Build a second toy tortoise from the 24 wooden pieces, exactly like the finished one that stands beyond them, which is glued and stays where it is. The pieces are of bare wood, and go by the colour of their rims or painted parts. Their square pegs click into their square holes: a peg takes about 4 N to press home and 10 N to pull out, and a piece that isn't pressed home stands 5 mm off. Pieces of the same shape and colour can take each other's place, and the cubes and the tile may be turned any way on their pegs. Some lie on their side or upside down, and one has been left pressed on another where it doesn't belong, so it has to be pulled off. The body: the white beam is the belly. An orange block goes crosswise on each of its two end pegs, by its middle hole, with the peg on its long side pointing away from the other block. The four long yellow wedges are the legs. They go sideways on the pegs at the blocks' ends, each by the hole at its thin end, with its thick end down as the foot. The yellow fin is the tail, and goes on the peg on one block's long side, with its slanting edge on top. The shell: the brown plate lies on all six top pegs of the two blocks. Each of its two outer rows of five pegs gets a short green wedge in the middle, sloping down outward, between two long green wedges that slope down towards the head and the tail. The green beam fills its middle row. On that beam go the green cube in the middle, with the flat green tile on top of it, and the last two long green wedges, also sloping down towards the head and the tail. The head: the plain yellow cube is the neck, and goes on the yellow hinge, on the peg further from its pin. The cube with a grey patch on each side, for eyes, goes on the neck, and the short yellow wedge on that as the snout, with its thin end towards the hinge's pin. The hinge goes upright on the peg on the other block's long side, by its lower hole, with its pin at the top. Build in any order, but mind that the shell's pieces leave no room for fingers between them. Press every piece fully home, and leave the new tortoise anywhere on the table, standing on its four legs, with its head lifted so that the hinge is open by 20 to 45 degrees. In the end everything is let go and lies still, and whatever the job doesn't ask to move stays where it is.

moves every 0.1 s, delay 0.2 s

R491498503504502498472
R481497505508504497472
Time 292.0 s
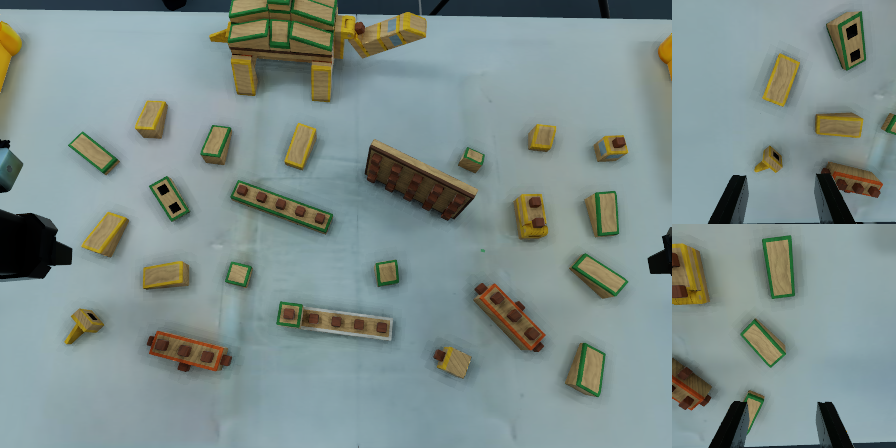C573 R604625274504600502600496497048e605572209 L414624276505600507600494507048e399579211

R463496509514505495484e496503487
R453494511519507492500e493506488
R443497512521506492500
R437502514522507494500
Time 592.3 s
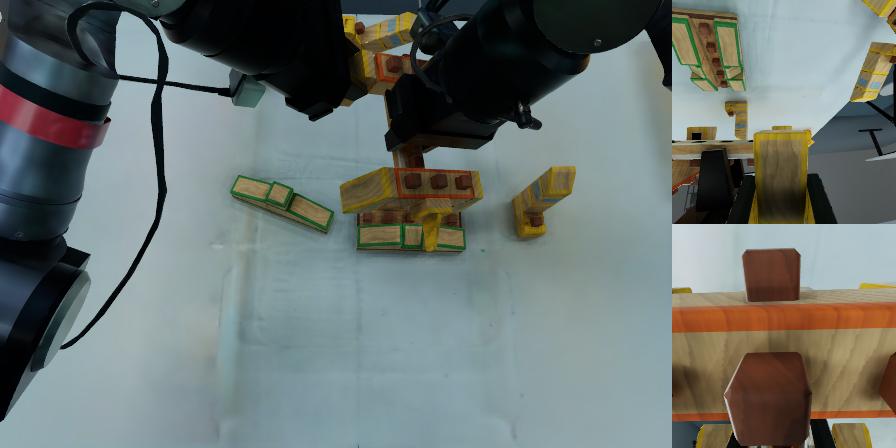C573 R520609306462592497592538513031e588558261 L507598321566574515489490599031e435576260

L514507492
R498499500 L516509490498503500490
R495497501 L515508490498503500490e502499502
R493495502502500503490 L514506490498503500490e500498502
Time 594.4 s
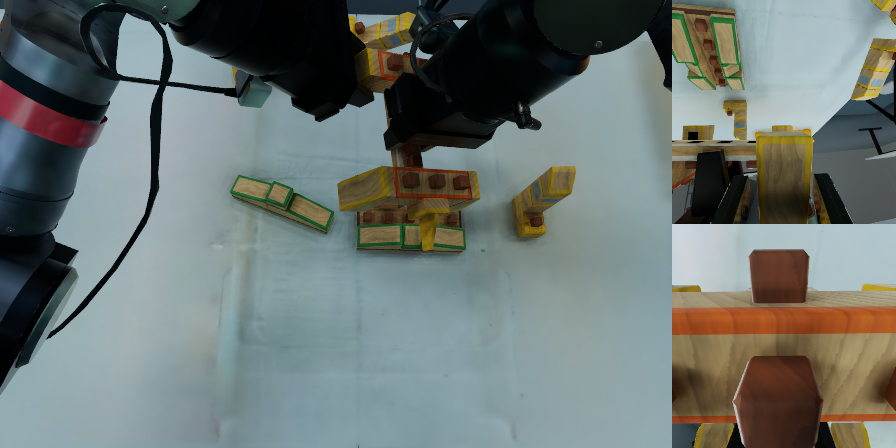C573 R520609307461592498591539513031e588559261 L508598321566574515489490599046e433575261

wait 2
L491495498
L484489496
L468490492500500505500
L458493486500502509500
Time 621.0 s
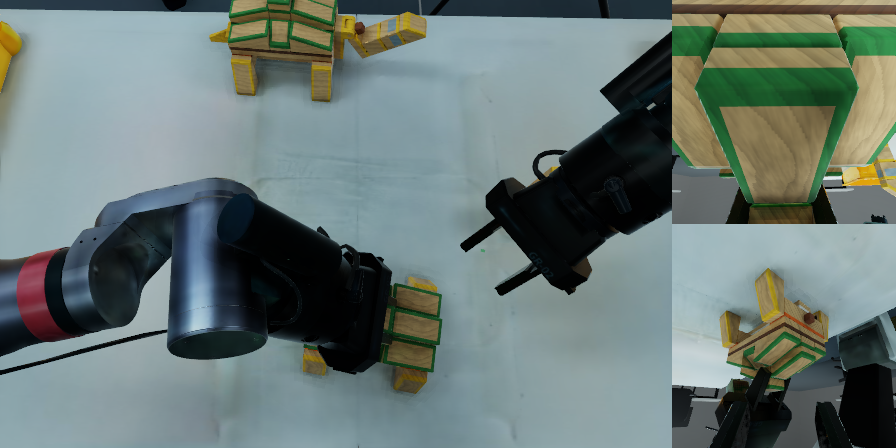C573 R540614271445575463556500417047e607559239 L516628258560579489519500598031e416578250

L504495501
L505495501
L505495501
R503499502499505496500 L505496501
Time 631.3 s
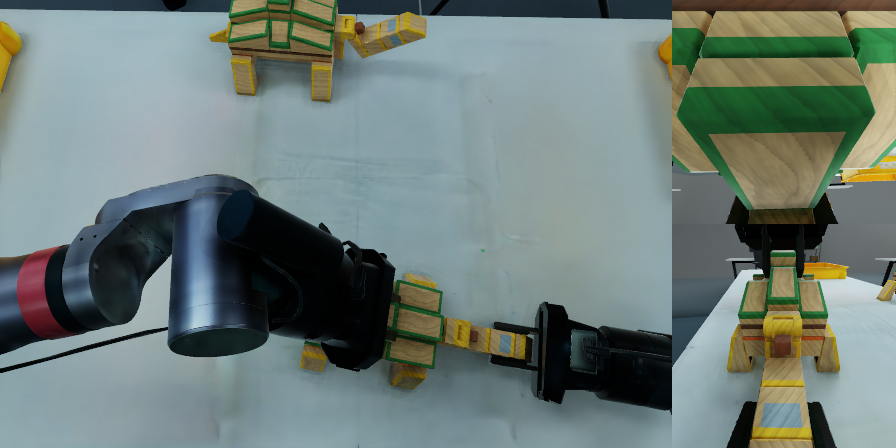C573 R552644252404520519519500598031e591583205 L517626259561579489519499598031e416578250

R495500500
R495500500
R495500500
R495500500
R495500500
R495500500
R495500500
R495500500
R495500500
R495500500
R495500500
R501500499
R507500498
R511499498
R513500500
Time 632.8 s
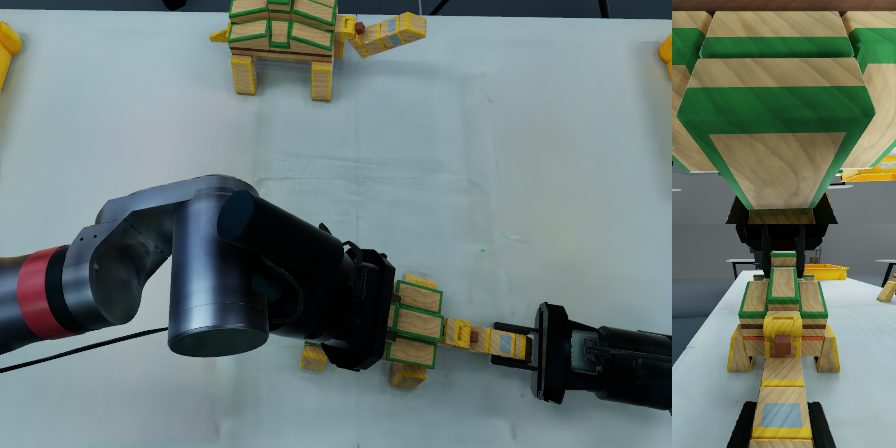C573 R552644252404519519519500598031e591583206 L517626259561579489519499598031e416578250

R509501501 L498501501
R505500501 L498501501
R503500501
R503500500
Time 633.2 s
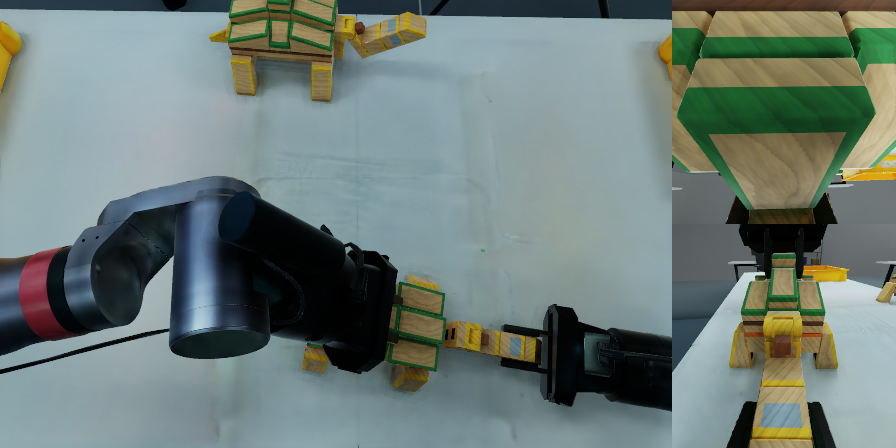C573 R555644251403518518518500598031e592583208 L517626258561578489519499598031e417578250

R503501500
R503501500
hold
hold
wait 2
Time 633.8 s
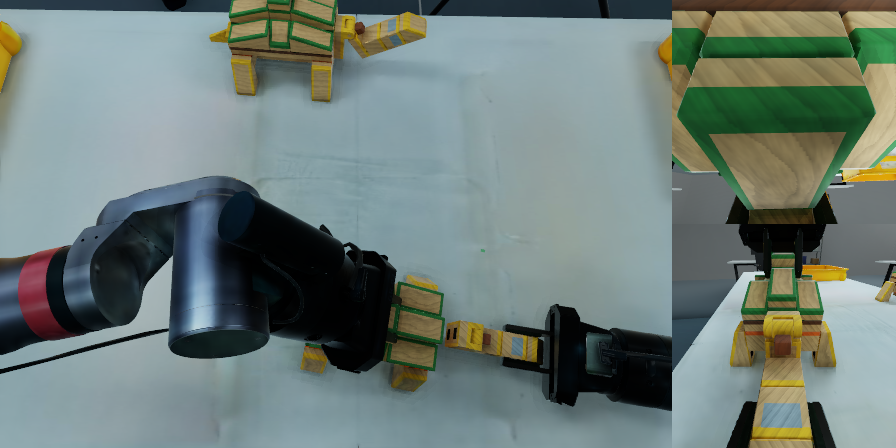C573 R555644252403519518519500598031e591583210 L517626258561579489519499598031e416578250

R499505500501500504490
R498511499501500508490
R491508501500500507490
R488503503499500504490e484502533
R500500500500500500490
R500500500
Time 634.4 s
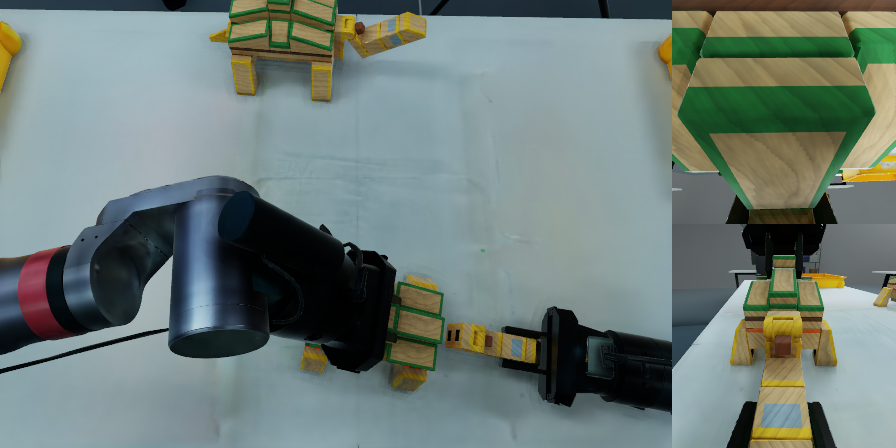C573 R556646251403513519519499598031e588584222 L517626258561579489519499598031e416578250

R502503496
R502501498
Re500499503
hold
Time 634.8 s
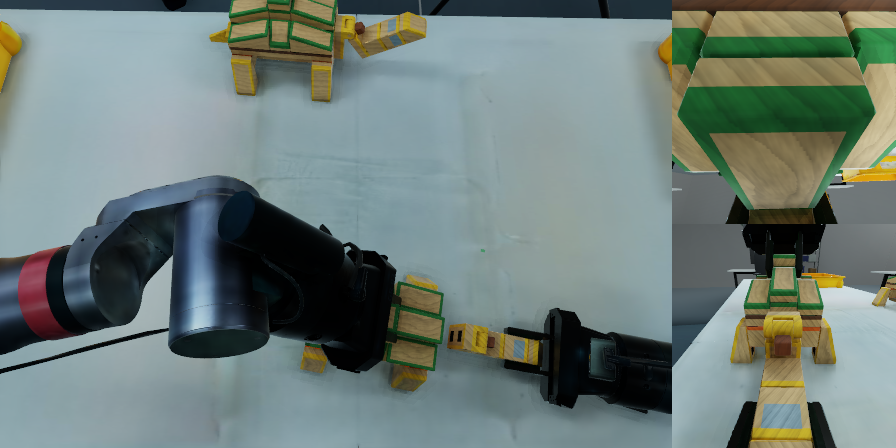C573 R557646251403513520520499598031e587584224 L517626258561579489519499598031e416578250

hold
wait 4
R499500500500500500490 L499501500500500499490
R497499501 L497502501499500497490
R496499501499500499490 L496502500499500496490
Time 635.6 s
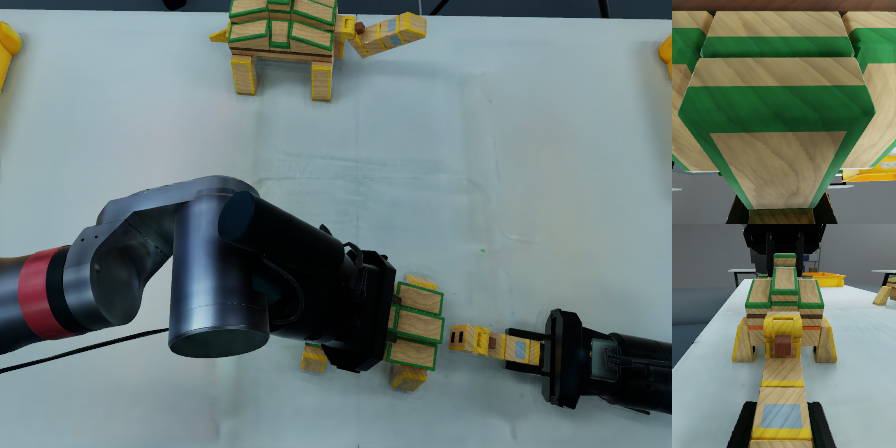C573 R557646250403513519519499598031e587583225 L517626258561579489519499598031e416578250

R495499500e508502461 L496502500499500497490
R496499496500500498490 L497502499499500497490
R497500498 L497503500
R498499500 L498503499
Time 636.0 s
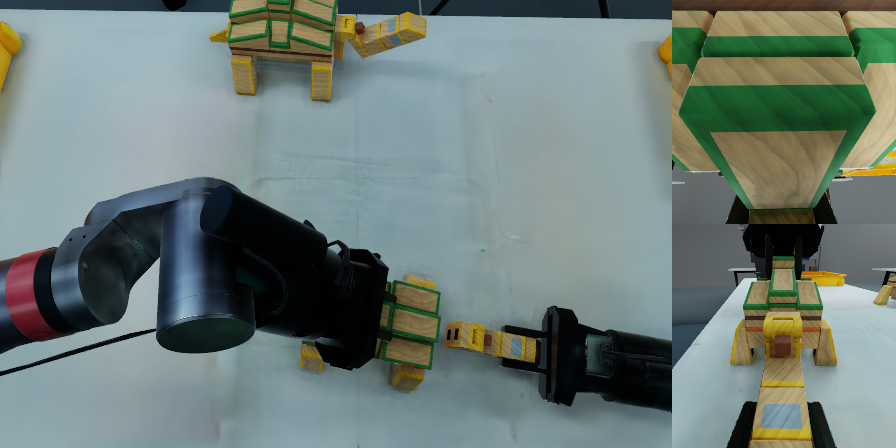C573 R555646251403514519519500598031e589584216 L516627259564576488520499598031e414578248

R497499501500501499490 L498503499
R497500502 L498503498
R497499501499501499490 L498503498
R498500501e504497494 L498503499
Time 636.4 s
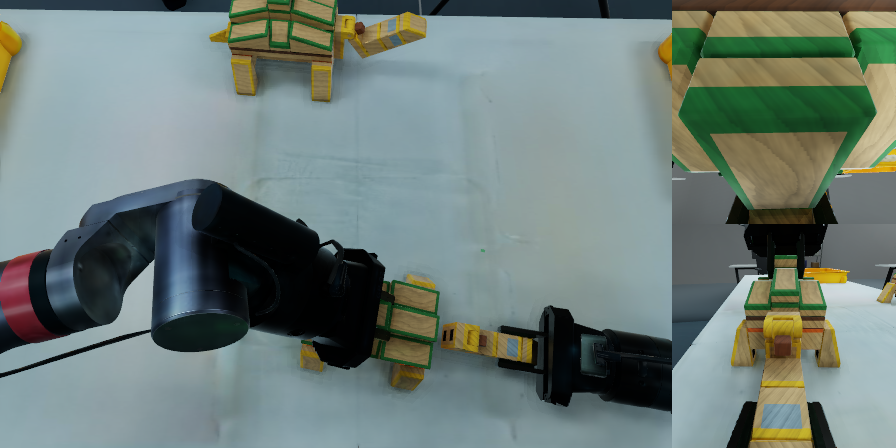C573 R554646251403516518518500598031e590584212 L515627259565575488519499598031e413578248

L498503499
L498503498
L498503499
L498503499
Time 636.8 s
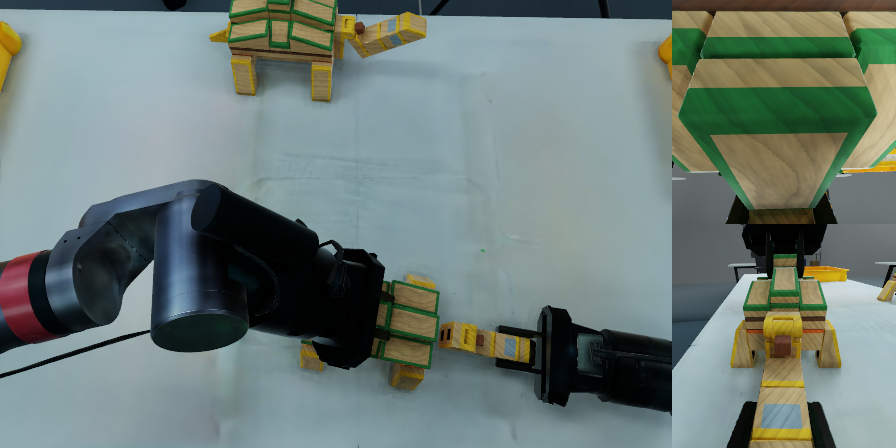C573 R554646251403517518519501598031e590583210 L515627259566574488519499598031e413578248

L498503499
L498503499
L498503499
L498503499
L498503499
L498503499
L498503499
L498503499
R497499500 L498503499
R494498501501500500490 L498503499
R493498501 L498503499
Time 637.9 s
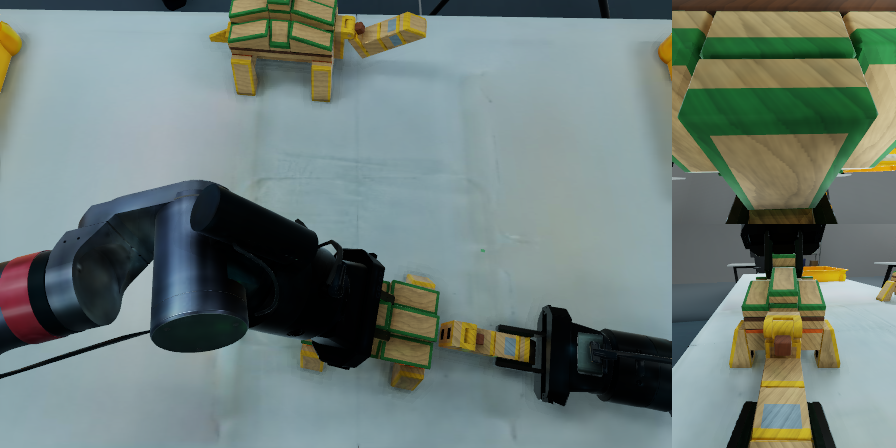C573 R553646252403517519519501598031e590583210 L515627259566574488519499598031e413578247

R495499501 L498503499
R496499501 L498503499
R496500501 L498503499
R496500500 L498503499
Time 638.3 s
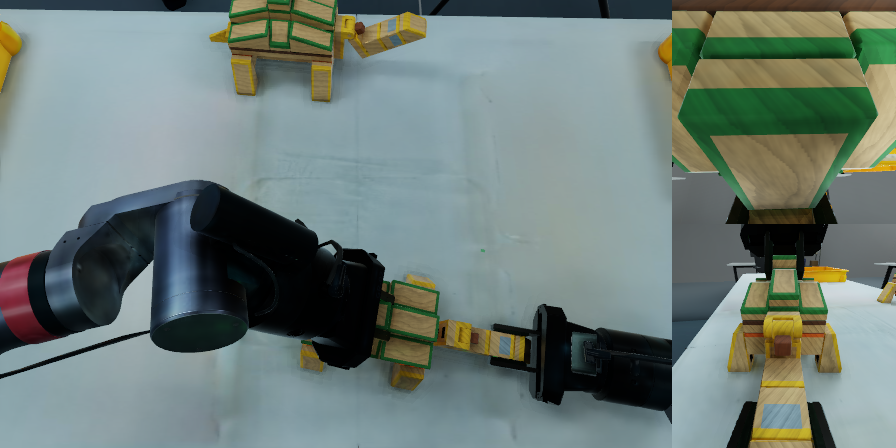C573 R552645252403517519519500598031e590583208 L515627259566574488519499598031e413578247

R496500500 L498503499
R496499500 L498503499
R496499500 L498503499
R497500500 L498503499
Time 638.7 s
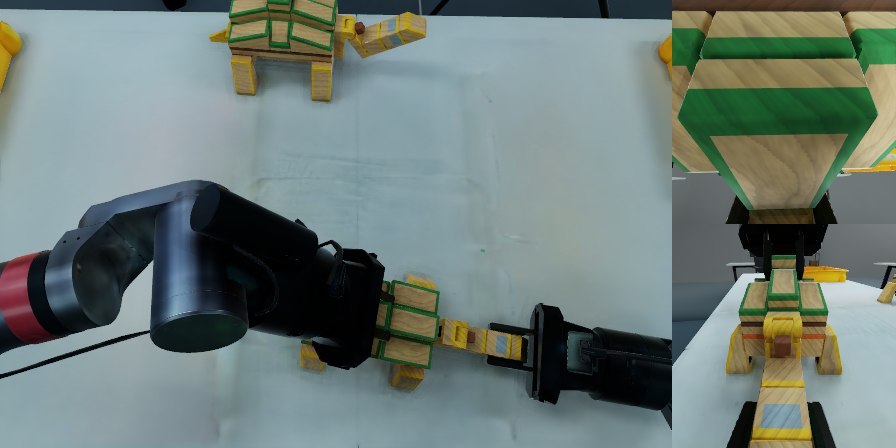C573 R551645252403517519519500598031e590583208 L515627259566574488519499598031e412578247

R498500500 L498503499
L498503499
L498503499
L498503499
L498503499
L498503499
L498503499
L498503499
L498503499
L498503499
L498503499
L498503499
R497500500 L498503499
R495500501 L498503499
R494500501 L498503499
R494501500 L498503499
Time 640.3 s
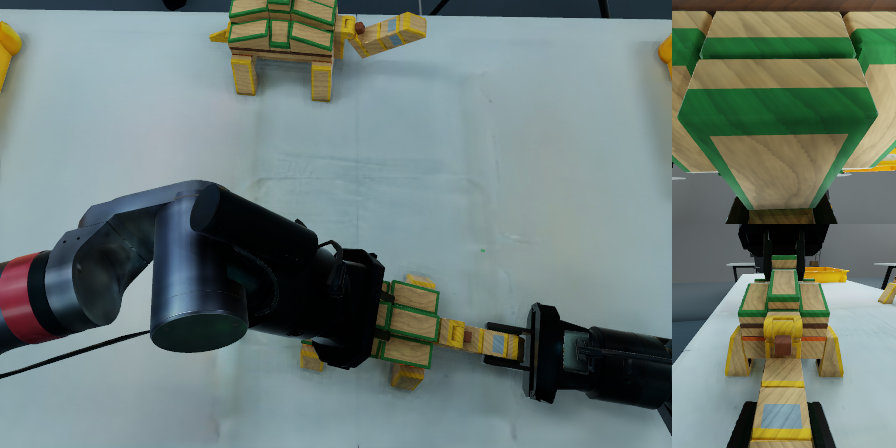C573 R550645252403517519519500598031e590584207 L515627259566574488519499598031e412578247

R496500500 L498503499
R496500500 L498503499
R498500500 L499503499
R499500500 L499503499
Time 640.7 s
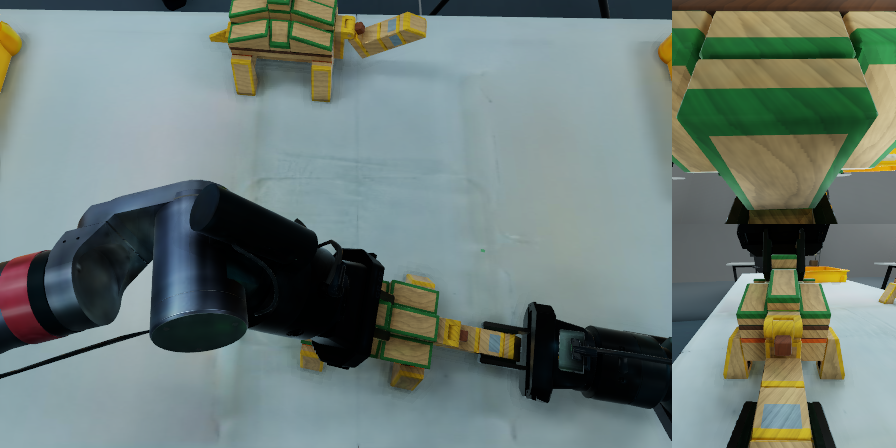C573 R549645253403517519519500598031e589584207 L515627259566574488519499598031e412578247

L499503499
L499503499
L499503499
L499503499
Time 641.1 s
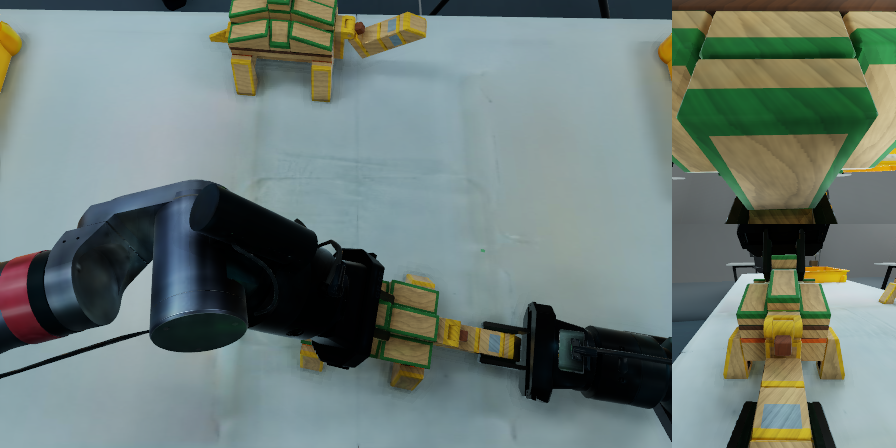C573 R549645253403517519519500598031e589584207 L515627259566574488519499598031e412578247

L499503499
L499503499
L499503499
L499503499
L499503499
L499503499
L499503499
L499503499
L499503499
L499503499500500500517
L499503499500500500517
L498503498499500501515
L498503497
L498503498
L498503498
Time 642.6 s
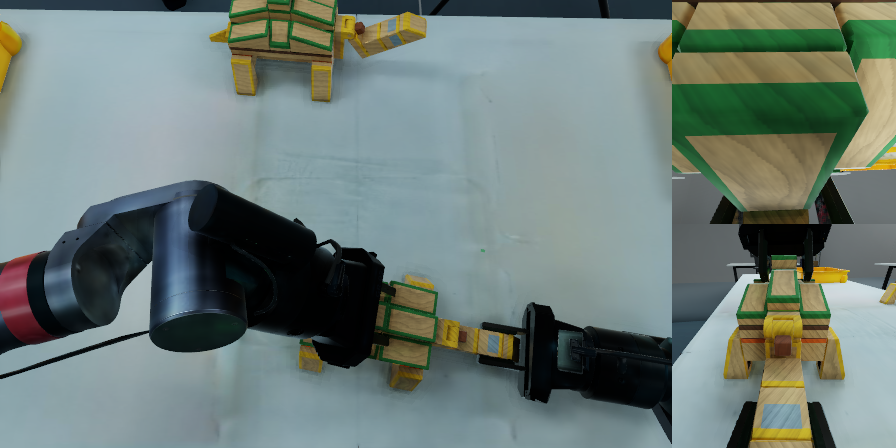C573 R548645252403517519519500598031e589584207 L515627259566574488519498598046e412578247

L498503498
L495492499
L491482499
L488471501498496499500
L486466500495492499500
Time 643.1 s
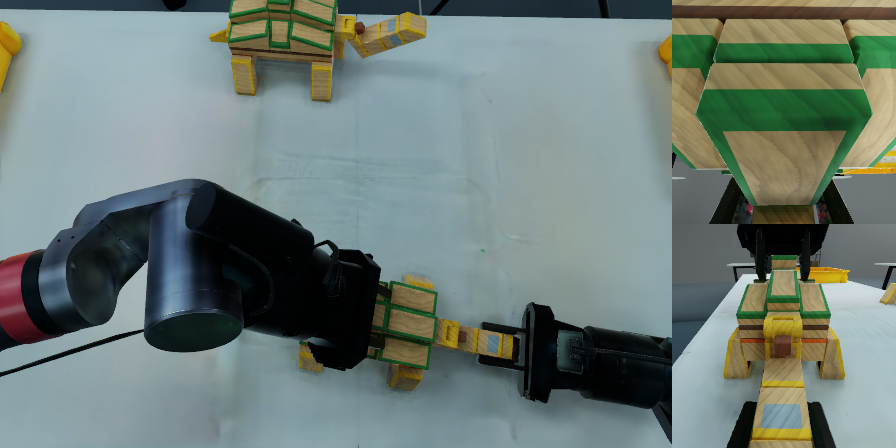C573 R548645252403517519519500598031e589584207 L514627259565575487519500598046e412577247

L485477495488481499500
L487489491481473498500e484509465
L486496487477469497500e486513455
L487495487476467496500
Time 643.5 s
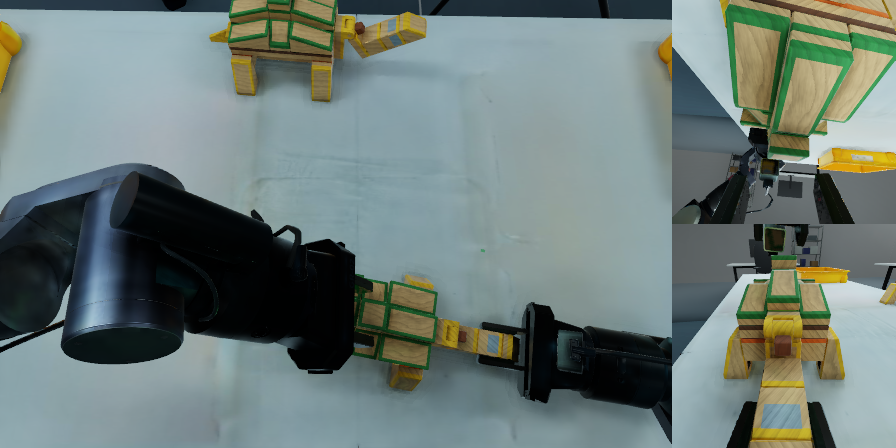C573 R548645252403517519519500598031e589584207 L508616259568573491498513599047e404574244

L486496486476468495500
L484498486475469495500
L483499486473470494500
L482500486473470492500e494497443
